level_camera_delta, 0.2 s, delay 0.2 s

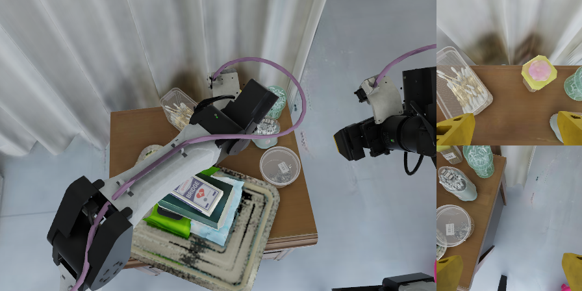R 269 637 316, -21 85 48, 92 0 40, 87. L -1 707 400, -10 72 69, 99 0 15, 73. Camera 847, -2 91 41, 100 2 0

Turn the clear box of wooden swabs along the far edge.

R500500500500500500499 L472529482515434508501
